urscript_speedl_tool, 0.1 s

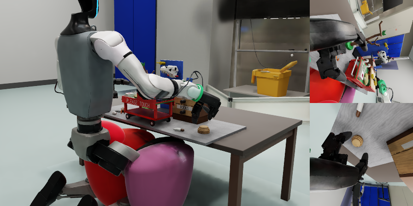R 182 294 1103, -5 99 9, 77 -2 64, 70, tips -2 45 135, -5 126 128, -42 41 60. L -170 208 1360, 73 7 -68, -65 40 -65, 94, tips -7 -29 131, -10 -140 127, -42 -40 59. Camera 352, 0 20 98, 100 0 0

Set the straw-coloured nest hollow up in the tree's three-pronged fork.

speedl(in_tool([-0.030, -0.010, 0.006, 0.02, -0.18, -0.18]), a=5) # right
rq_move(77) # right
set_thumb([0.000, 0.000, 0.000]) # right
set_index([0.000, 0.000, 0.000]) # right
set_middle([0.000, 0.000, 0.000]) # right
speedl(in_tool([0.000, 0.000, 0.000, 0.00, 0.00, 0.00]), a=5) # left
rq_move(0) # left
set_thumb([0.000, 0.000, 0.000]) # left
set_index([0.000, 0.000, 0.000]) # left
set_middle([0.000, 0.000, 0.000]) # left
